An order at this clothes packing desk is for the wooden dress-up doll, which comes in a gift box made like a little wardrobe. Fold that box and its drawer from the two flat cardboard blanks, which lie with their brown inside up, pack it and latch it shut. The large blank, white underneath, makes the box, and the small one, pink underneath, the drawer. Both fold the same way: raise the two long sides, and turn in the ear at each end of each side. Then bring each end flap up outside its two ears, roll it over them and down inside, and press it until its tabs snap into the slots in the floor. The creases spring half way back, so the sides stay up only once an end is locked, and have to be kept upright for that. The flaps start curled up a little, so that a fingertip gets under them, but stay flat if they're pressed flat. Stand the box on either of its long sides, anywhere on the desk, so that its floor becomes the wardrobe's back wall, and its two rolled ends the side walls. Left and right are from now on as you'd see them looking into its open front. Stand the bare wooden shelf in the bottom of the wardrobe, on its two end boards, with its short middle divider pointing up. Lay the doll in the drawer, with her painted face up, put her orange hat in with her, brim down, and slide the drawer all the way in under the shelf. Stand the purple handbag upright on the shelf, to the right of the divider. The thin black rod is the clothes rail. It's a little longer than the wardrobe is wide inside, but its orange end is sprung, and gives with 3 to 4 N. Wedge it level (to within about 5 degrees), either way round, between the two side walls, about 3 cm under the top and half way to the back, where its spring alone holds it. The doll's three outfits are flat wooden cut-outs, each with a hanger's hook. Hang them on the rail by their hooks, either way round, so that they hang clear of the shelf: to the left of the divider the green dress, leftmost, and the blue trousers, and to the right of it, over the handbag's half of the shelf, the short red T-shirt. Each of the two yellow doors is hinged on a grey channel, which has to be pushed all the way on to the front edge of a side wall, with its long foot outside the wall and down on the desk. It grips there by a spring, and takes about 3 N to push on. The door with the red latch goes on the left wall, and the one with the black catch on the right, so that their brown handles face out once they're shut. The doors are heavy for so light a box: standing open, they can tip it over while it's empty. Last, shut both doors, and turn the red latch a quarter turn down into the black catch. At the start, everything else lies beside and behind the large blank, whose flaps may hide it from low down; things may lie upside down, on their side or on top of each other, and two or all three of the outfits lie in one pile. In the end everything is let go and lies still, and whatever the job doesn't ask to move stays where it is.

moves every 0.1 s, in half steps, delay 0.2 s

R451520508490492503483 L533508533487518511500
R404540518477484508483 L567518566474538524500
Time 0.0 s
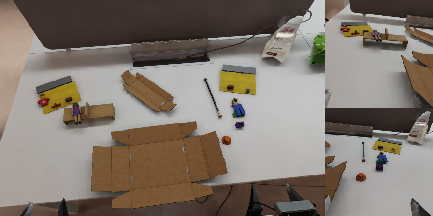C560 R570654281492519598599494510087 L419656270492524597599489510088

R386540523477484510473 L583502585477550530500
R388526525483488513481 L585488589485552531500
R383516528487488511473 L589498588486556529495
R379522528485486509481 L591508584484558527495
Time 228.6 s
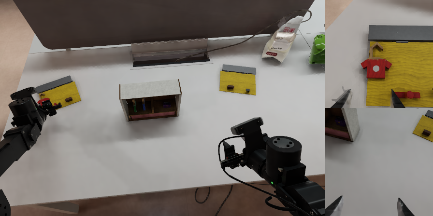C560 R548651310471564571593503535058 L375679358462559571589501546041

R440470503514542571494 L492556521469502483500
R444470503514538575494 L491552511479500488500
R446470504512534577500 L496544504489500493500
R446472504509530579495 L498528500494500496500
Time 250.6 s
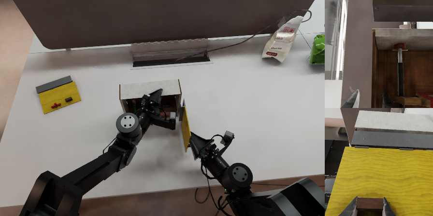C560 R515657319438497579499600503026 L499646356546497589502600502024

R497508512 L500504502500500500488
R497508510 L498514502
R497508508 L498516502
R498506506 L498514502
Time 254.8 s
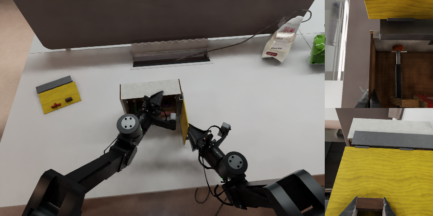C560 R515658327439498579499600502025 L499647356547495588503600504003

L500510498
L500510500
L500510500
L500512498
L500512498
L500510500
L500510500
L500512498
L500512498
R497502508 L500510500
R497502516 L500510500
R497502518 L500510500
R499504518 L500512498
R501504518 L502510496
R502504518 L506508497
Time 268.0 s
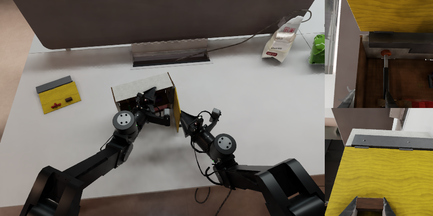C560 R509659339437498578499600502026 L493651360542499591503600500031

L487470469510500501500
L482472470510498501500
L487472469510498501500
L492470471510498501500
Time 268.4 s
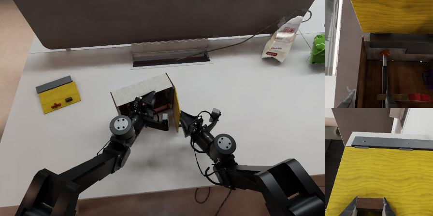C560 R509659339437498578499600502026 L492651355544499590503600499031

L496470476510498501500
L498454482516496499500
L497420490527496494500
L497410494529496494500
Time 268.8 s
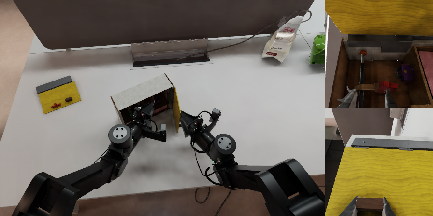C560 R509659339437498578499600502026 L491659348545508589500600491031

R496500496 L497412494529496494500
R496500496 L499414494527496494500
R496500498 L498414496529496494500
R496500498 L498414502529496494500
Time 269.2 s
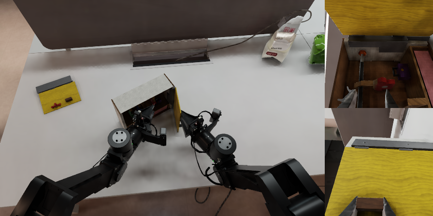C560 R509659339437498578499600502026 L491659345545508589500600491031

R496500498 L498416506529496494500
R496500498 L497416508529496494500
L498416506527496494500
L498416506527496494500
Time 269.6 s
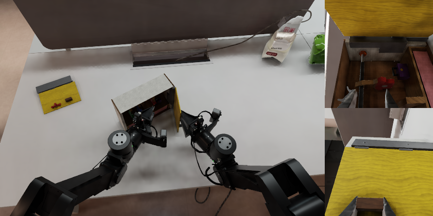C560 R509659339437498578499600502026 L491659344545508589500600491031

L497418508527498494500
L500434506523498494500
L498458504514498495500
L498476502508498499500
L500486502
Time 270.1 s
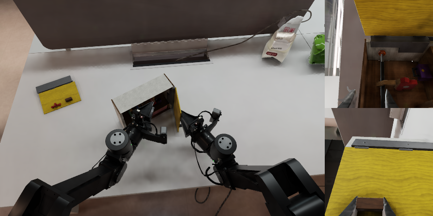C560 R509659339437498578499600502026 L491650345544499590502600500031

L500492500
hold
hold
hold
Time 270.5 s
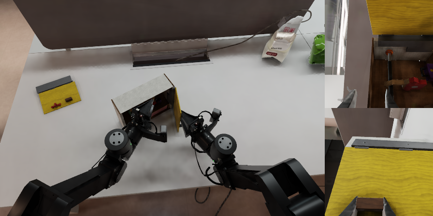C560 R509659339437498578499600502026 L490648345543497590502600503031

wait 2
L505468512482500480495
L510434525461498461495
L511424533450496448493
L511446531442494447495
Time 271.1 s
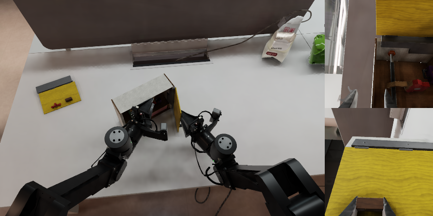C560 R509659339437498578499600502026 L491644347543499590509600497027

L511480531438492449493
L512488529438490449495
L512494529440488447493
L513510531440486449495
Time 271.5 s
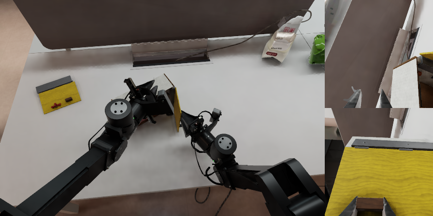C560 R509659339437498578499600502026 L493631354540512591541586470019

L511534531438482451493
L509542531440478451495
L509550531442474449500
L512558529444474449500
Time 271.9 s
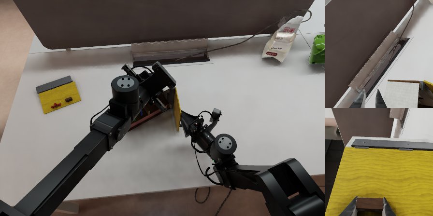C560 R509659339437498578499600502026 L496629360538529588569555452010

L512574529444472451491
L510584529444468453491
L505574516462478471500
L498558502479490488500
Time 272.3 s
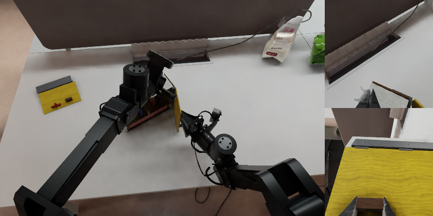C560 R509659339437498578499600502026 L498638366535544582588514455000

L498538500494498496500
L498536502
L498532504
L498530500
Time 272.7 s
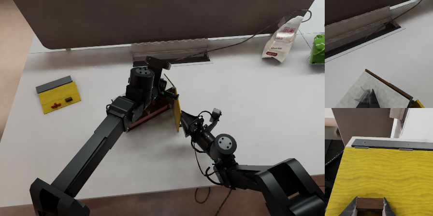C560 R509659339437498578499600502026 L499649366534551579592501460000

L498528498
L496526496492500503500
L497528494490500503500
R498500502 L497528494492500503500
